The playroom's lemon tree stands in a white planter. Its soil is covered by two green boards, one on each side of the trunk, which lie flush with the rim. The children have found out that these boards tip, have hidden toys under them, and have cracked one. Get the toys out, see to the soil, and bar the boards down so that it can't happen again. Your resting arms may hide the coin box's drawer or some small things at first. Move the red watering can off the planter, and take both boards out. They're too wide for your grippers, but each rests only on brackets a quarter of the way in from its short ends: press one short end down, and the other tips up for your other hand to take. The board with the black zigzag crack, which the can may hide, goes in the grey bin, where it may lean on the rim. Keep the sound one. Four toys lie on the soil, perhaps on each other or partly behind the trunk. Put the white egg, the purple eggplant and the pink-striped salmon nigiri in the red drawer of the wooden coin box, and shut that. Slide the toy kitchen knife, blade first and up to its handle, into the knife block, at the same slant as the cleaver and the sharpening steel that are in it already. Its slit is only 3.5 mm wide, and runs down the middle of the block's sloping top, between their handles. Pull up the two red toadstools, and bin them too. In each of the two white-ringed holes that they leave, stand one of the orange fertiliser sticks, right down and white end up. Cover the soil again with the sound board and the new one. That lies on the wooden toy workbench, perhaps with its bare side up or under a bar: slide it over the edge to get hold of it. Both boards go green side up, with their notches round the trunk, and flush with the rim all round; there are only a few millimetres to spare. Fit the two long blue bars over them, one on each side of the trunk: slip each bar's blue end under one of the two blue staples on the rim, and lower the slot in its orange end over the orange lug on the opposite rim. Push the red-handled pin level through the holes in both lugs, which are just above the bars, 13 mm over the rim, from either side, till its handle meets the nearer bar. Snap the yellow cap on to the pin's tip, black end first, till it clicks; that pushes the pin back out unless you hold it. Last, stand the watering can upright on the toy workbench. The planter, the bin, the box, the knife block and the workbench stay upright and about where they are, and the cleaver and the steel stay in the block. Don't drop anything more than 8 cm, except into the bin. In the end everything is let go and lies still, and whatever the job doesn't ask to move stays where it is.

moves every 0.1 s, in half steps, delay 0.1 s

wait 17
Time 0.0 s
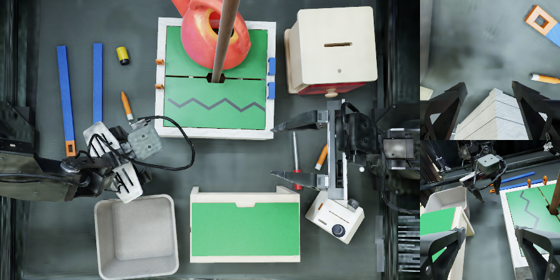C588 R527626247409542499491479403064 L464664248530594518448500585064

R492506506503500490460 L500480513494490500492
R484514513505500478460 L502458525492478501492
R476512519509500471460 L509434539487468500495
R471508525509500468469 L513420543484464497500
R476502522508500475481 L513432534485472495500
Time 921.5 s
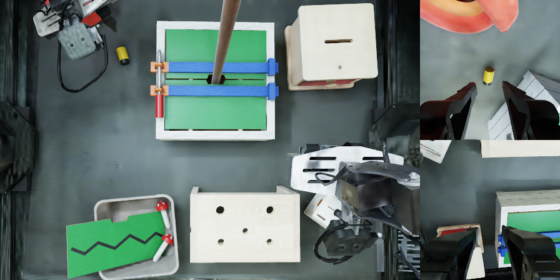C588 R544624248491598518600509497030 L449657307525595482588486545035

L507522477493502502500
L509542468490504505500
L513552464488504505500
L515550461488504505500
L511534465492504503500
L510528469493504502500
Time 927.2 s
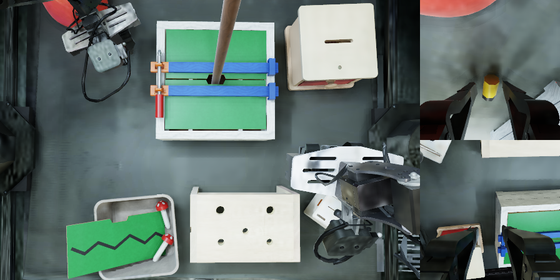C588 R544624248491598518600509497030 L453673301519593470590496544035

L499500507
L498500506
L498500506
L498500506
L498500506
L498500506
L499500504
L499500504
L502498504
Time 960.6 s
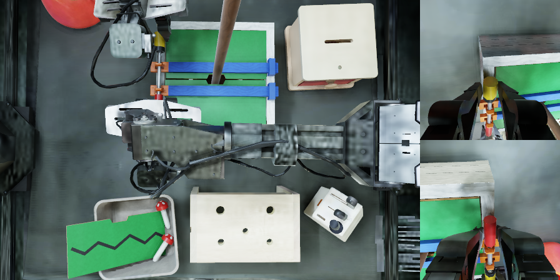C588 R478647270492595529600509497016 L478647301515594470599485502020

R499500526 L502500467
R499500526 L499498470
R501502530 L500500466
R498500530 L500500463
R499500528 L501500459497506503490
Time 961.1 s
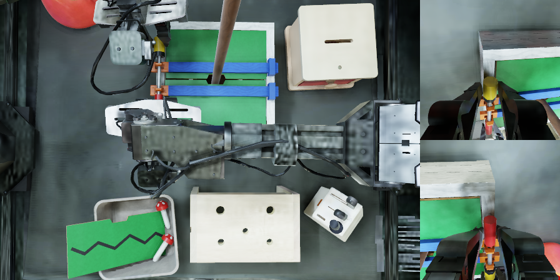C588 R478647270492595529600509498016 L478647299515594471599485503020

R499500528 L501500459497506503490
R499500528 L501502459497508503490
R498502530 L503500460497508503490
R498500530 L503502460496508502490
R498500530 L503502460496508502490
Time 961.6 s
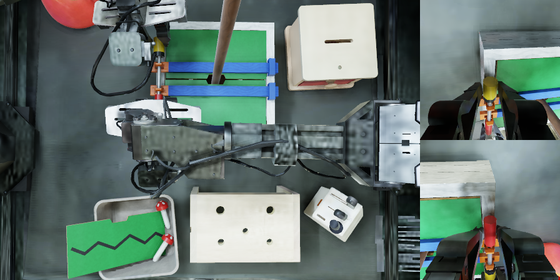C588 R478647270493595529600508498016 L477647299515595472599485504020

R499500528 L503500460496508502490
R498500530 L503500460495508503490
R498500530 L503500460495508503490
R498500530 L503502460495508503490
R498500530 L503502460495508503490
R498500530 L503502460495508503490
R498500530 L503500460495508503490
R498500530 L503502460495508503490
R498500530 L503502466497506503490
R500500531 L502502470
R500500531 L503500469496506502490
R500500531 L503500469496506502490
R500500531 L502500470497506500490
R498500530 L502502470496506502490
R500500531 L502500470
R500500531 L502500470
R500502531 L502500470
R500500531 L502500470
R500500531 L502500470
R500502531 L502502470496504502490
R500500531 L502502470496504502490
R499500520 L501500477496506502490
R500500513 L503500484496506502490
R498500511 L500502484496504502490
R499502507 L502502489
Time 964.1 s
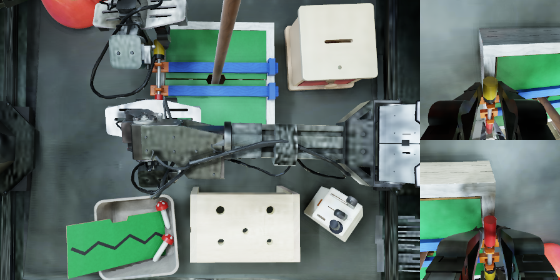C588 R478647270493595529600508498016 L477647298514595471599486503020

R499500502 L502500491
R500500497 L501502496
R500502494 L501502498
R500502494 L500502503
R498502496 L500502506
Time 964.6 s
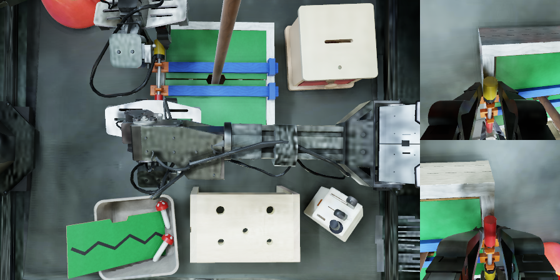C588 R478647270492595529600509497016 L478647297514594470599486501020

R498500496 L502502507
R498500496 L499502507
R498500496 L499502507
R500500494 L500502506
R500500494 L500502506
R498500496 L500502506
L500502506
R498500496 L499502504
R500500494 L500502506
R500500494 L500502506
L500500506
R498500496 L500500506
L500502506
R500500494 L500502506
L500500506
hold
R500498497500498500514 L499500504500500500514
R500498497499498502513 L500498503500500500513
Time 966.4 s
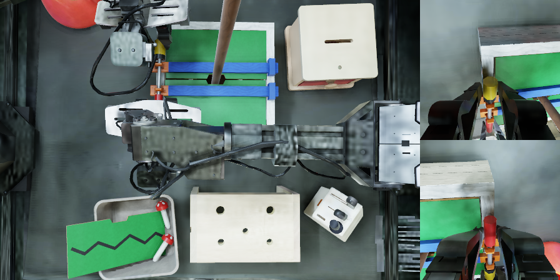C588 R478647270492595530600509496016 L478647297513594469599487500020

R499490492500498500511 L500498503500500500511
R506482484 L500496506
R509466474 L498484517
R509450465 L498468527
R518432455 L493452539
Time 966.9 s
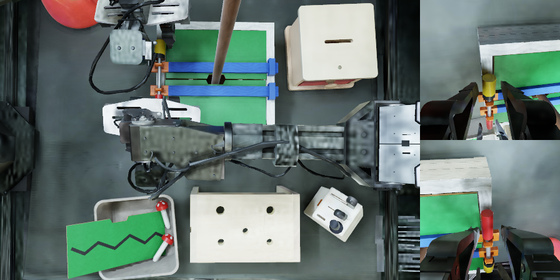C588 R477644270492595531599510496028 L478646298512594468599487500031

R524420447494498500500 L489442546
R549432455494498500500 L485448545506494502500
R571452466494498500500 L480458541510490506500
R586470476493498499500 L479464537512486508500
R564488478494498498500 L486472525509490505500
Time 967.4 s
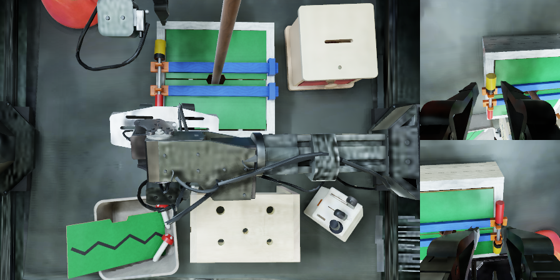C588 R485632265491595530599511496028 L476636305511595470599489502031

R565492479494498498500 L482480521513486506500
R578496480494498495500 L476486522518482507500
R591492480493498496500 L472486521521480510500
R568498482493500496500 L478492513515486507500
R568498485493500496500 L479494509513486509500
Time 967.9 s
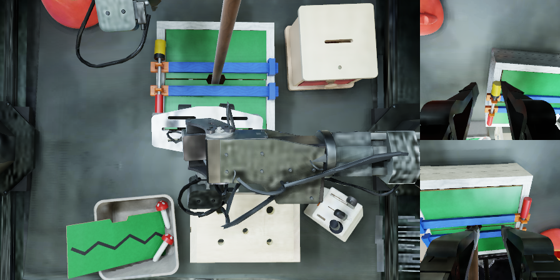C588 R499628264490596528599512497028 L471634310507598480599495514031

R578500485494500495500 L478494510516482511500
R592496484494500495500 L475494510519480511500
R569500488494500495500 L481494507515488507500
R568502485494500495500 L479492509515488507500
R580504487492500493500 L475494510516484511500
